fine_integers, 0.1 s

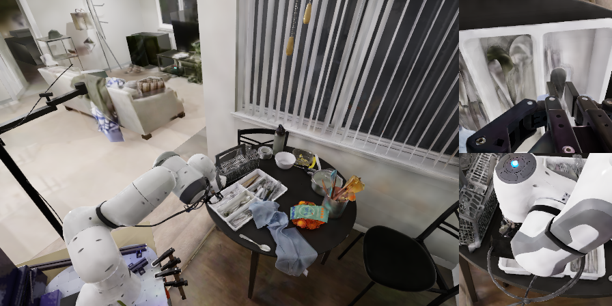R 564 415 101, 27 6 -96, -20 98 1, 15. Camera 212 -518 1229, 33 72 -61, 91 -41 0
56394,41514,10148,-2857,28502,516,1519

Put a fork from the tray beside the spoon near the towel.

57351,37520,10536,-499,28627,33,45
